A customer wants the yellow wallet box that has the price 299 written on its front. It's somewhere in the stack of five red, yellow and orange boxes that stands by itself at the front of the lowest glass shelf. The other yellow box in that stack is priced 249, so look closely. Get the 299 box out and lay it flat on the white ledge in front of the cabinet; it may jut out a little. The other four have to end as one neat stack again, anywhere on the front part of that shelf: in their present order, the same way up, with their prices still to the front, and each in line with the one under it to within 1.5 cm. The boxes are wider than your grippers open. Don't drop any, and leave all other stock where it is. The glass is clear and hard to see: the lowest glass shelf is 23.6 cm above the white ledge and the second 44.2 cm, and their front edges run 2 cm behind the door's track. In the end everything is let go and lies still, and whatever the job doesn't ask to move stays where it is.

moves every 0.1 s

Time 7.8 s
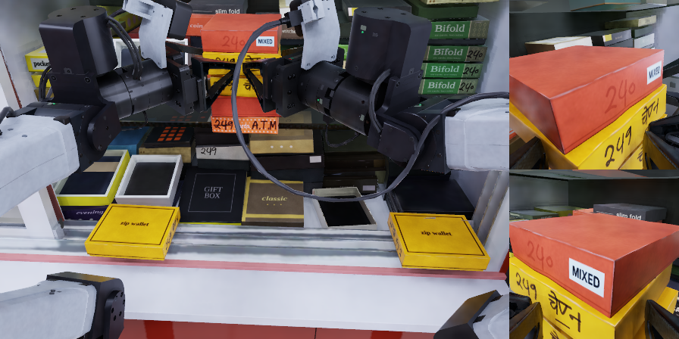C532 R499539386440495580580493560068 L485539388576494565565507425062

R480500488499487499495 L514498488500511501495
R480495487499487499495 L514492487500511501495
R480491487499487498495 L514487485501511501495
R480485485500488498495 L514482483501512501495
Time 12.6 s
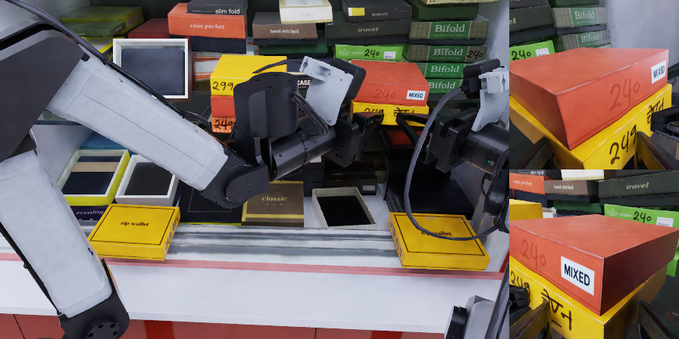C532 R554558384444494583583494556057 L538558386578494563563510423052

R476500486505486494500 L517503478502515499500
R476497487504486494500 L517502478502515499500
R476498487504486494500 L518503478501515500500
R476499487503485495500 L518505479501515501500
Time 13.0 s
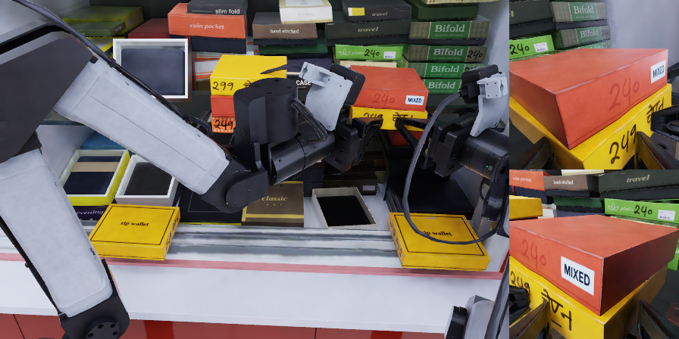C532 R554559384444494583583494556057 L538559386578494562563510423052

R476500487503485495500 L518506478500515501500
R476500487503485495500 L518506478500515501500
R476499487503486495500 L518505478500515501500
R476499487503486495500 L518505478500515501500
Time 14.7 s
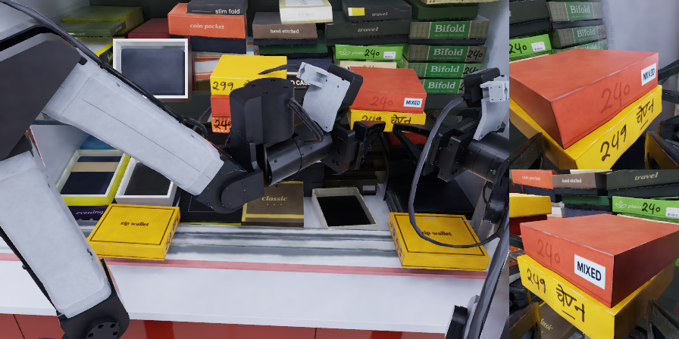C532 R553559381441494581581494558070 L537559384579494561562510422065

R498496470498501502500 L488503474497497502500
R488494468498501502500 L480496470498498501500
R477491471498500502500 L472491473498497500500
R474491477497499502500 L472492482498497501500
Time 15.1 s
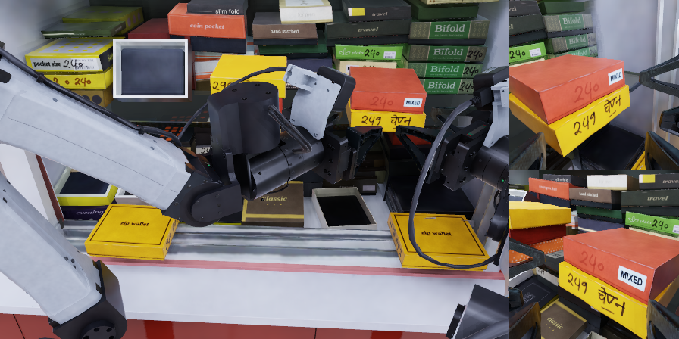C532 R549555370442492581581489557070 L531555373579492561561508421065

R470492488495500503500 L468495492497496503500
R469490500493503504500 L465501500496495505500
R473489504494505502500 L469506504495496506500
R478490508495510500500 L467507506494495507506
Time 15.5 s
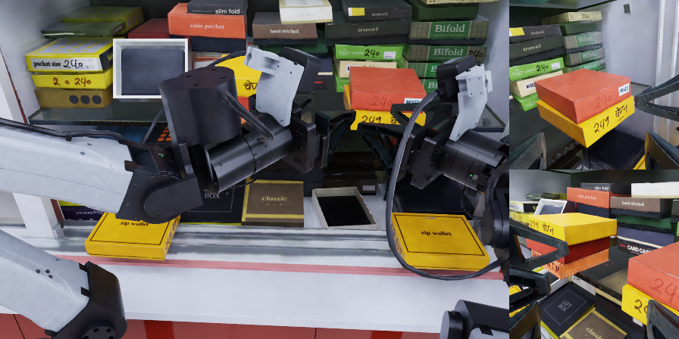C532 R534552366434494575575494565070 L520548370577490563564507423066

R482491513494515499500 L466509508492495508506
R477489512495514499500 L463509507491495507500
R479484514497516498500 L462507507491496507500
R484483519498519498500 L463506506491497507500
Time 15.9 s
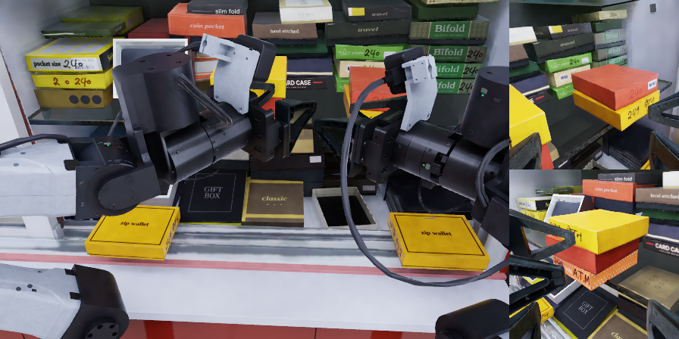C532 R520551365433501574574499567070 L507546372572493569570505428070

R485480520499520498500 L464503505491498507500
R485475519501519499500 L466499504491499505500
R488469517503517501500 L470498503492500504500
R491465516505515503500 L475499501492501504500
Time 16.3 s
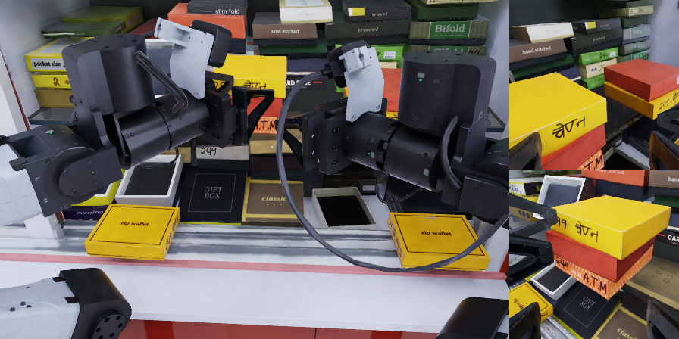C532 R509552369440511579579497561070 L494544375567498574574504433070

R496464512506512505500 L483501499493503503500
R496465509506509506500 L488499497494503502500
R496467507506507507500 L490498497495503501500
R494468506505505507500 L491495497496503501500
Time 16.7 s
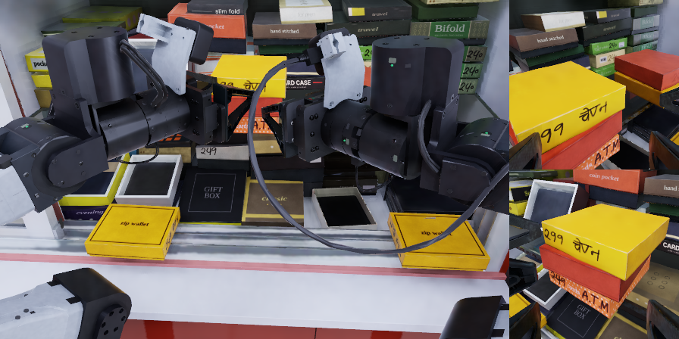C532 R506550371445511583583496555070 L489545376567503575575502433070

R494470505505504507500 L491492498497502500500
R495470503505503507500 L492492497498502499500
R496470502505503507500 L494492496498503499500
R496471502505502506500 L493492497
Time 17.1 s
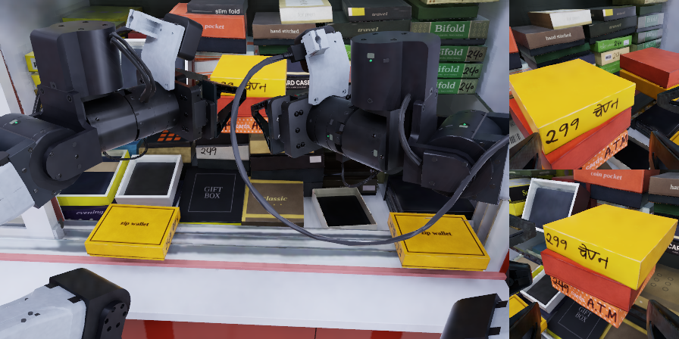C532 R503550373447513584584496554070 L486545376566505575575502434070

R496470502505502507500 L493491497
R497471502505502507500 L495491497499502499500
R498473500505502506500 L498492496
R500474500505501506500 L500492495
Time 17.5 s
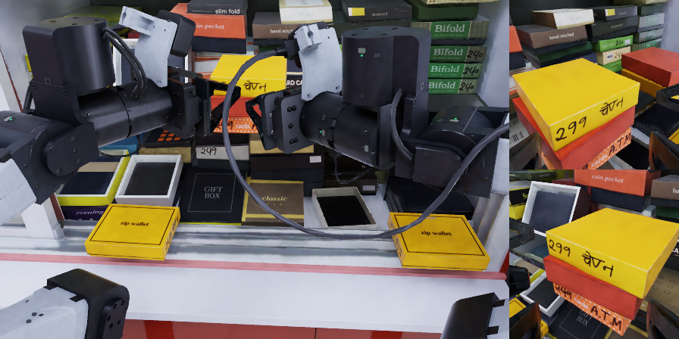C532 R501549373447513584584497553070 L484544376567506574574501433070

R501474499505501506500 L499492496
R502474500505501506500 L499492497
R502474500505501506500 L498492497
R502478500504501505500 L498493498
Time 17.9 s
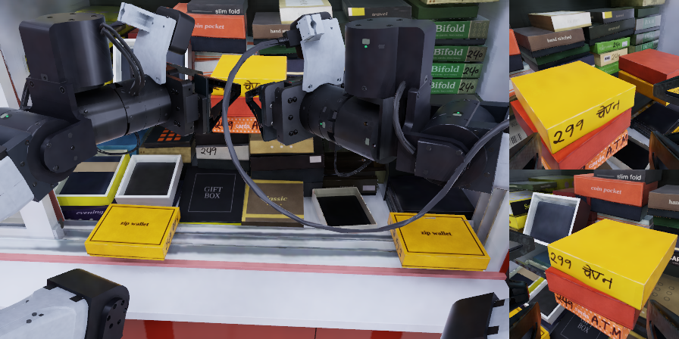C532 R501544373447509585585498553070 L484543376568505573573501432070

R501487499503501504500 L499497499
R501495499
hold
hold
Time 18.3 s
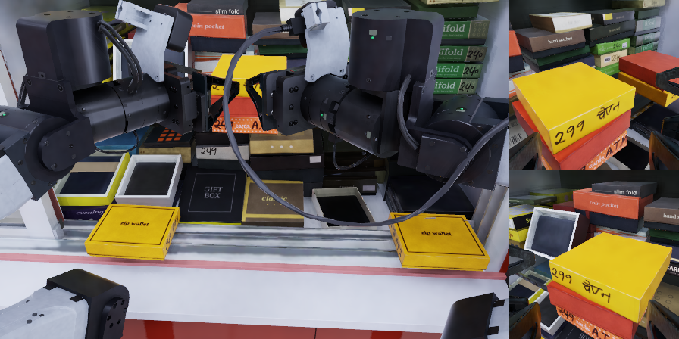C532 R501541373448505585585499552070 L484543375568505573574500432070

hold
R500503500
R500503500
R499503500
R500503500
R500503500
R500503500
R499503500
R499503500
R500503500
R500503500
R499503500
R499503500
R500503500
R500502500
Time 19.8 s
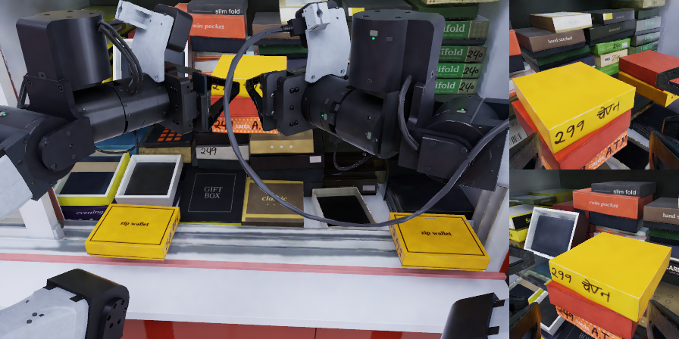C532 R501542373448505585585500552070 L484543375568505573574500432070

hold
hold
hold
R499502504500498499500 L502499507501500499500
R498504509501496498500 L505499514502501499500
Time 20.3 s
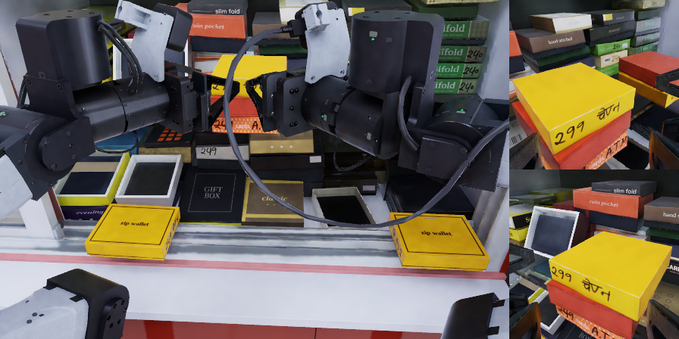C532 R501542374448506585585500552070 L484542376568504574574500432070

R498502517502496498500 L507498522
R498500523502496498500 L507500528502501500500
R497496523503496499500 L507501527
R496493521503497500500 L506499523503501499500
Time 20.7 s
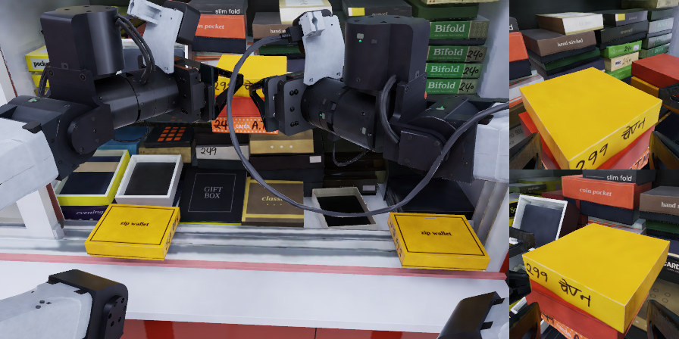C532 R502546380448509585585498553070 L485543383567505574574500433070

R496487512505497502500 L505497514503501499500
R496489507505497502500 L504502508
R498490504505498502500 L503507505501501500500
R499496505503499501500 L503512504
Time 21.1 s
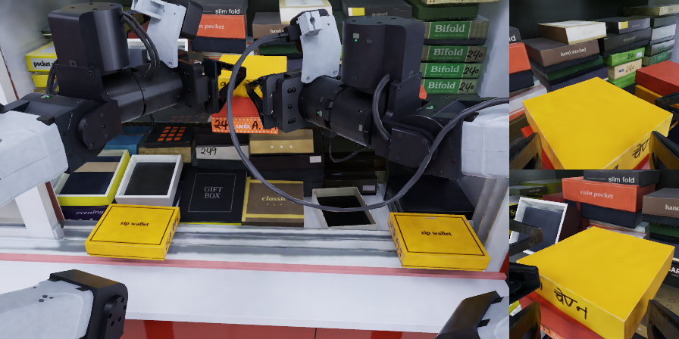C532 R501546383446507584584499554070 L486541387567502574574501433070

R500502505 L503518505
R500507505501500498500 L503520505497500502500
R500507505501501499495 L503519504497500502495
R500505505502501500495 L502519503497500501495
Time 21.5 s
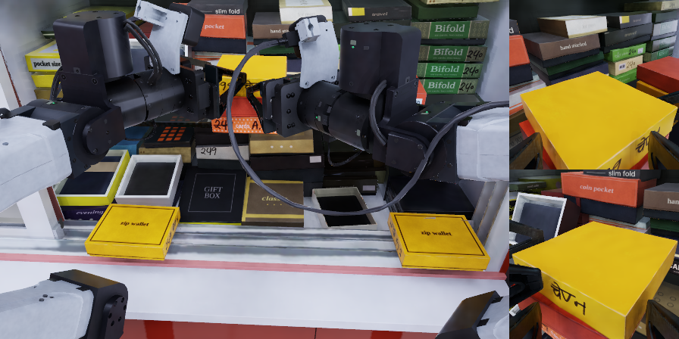C532 R501548383446508584584499554069 L486543387567503574574501433069

R501502505 L501517503
R501499504502502501500 L501515501
R502496504502503502500 L501511499499501501500
R502496504502502501500 L501511499
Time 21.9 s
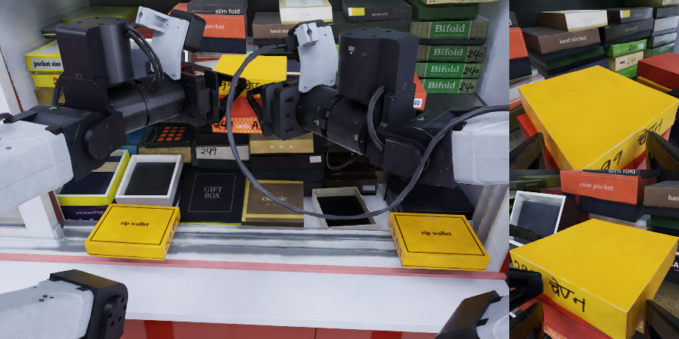C532 R501549384446508584584499554066 L486545387567503574574501433066

R503497504 L501511500
R502498504 L501510501
R501499503 L501510501
R501499502 L501510501
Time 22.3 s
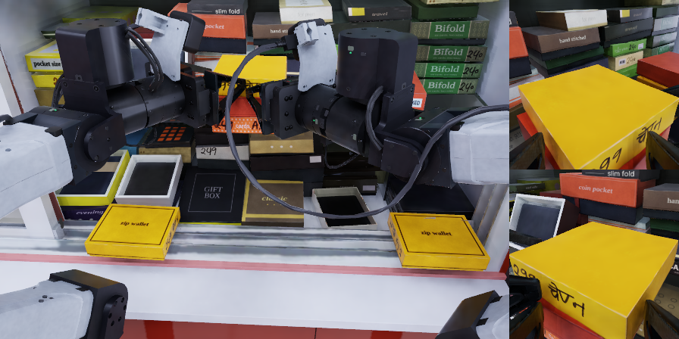C532 R500549384446507584584499554066 L486546387567503574574501433066

R502499501 L501510501
R502499501 L501508501
L501504500
hold
